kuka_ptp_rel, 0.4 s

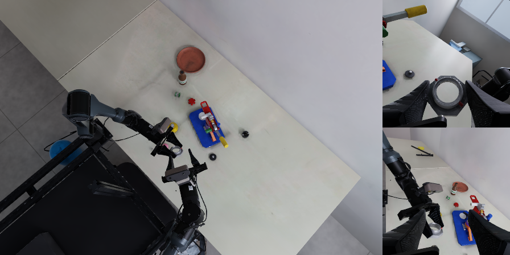R joints 15 50 -38 68 46 -89, 197 -98 313, 47 81 -34, 88 -44 17, 67. L joints -39 100 -30 45 -57 -50, 213 -42 165, 23 -95 -23, -82 -32 47, 56. Camera 105 -255 1337, 18 20 -96, 73 -68 0

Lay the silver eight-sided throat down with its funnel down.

L: PTP_REL {A1 0.60, A2 10.22, A3 -8.06, A4 8.75, A5 2.19, A6 10.18}
L: GRIP(14.7)
